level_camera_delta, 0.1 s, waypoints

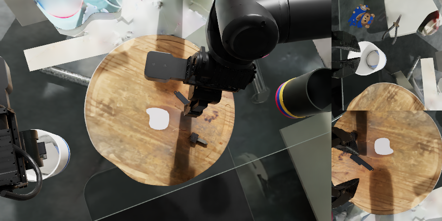R 173 783 141, -1 100 1, 14 -1 99, 57. L -159 669 -3, -9 100 -2, 97 10 22, 14. Camera 867, 15 98 12, 99 -15 0

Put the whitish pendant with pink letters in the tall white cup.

R466504472499500500505 L500500500500500500501
